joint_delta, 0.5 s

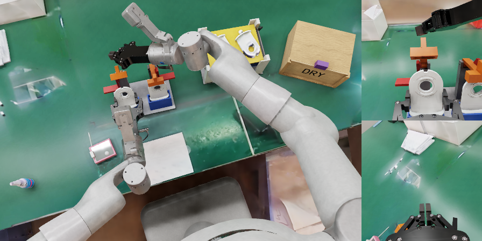R joints 51 12 -54 -56 55 29 20, 613 88 181, 45 78 -43, 72 -60 -34, 3. L joints -38 38 89 -99 -59 -13 58, 496 98 111, 95 -11 -30, -11 -99 1, 53. Camera 173 37 1036, 22 -8 -97, -33 -94 0

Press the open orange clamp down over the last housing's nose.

R500500500500500500500499 L496483495531484503486459
